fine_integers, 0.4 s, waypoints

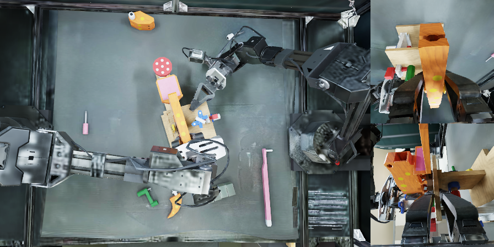R 95 -53 116, -73 68 -1, -2 -3 -100, 7. L 7 -31 167, 28 10 -96, -30 95 1, 22. Camera 10 10 846, 5 -6 -100, 1 -100 6
9528,-5259,11607,-14910,-6250,6667,740,691,-3059,16720,-4275,28127,824,2180

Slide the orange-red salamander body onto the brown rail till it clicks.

9308,-5232,11599,-14859,-6280,6858,0,975,-3046,16741,-4418,28053,664,3616
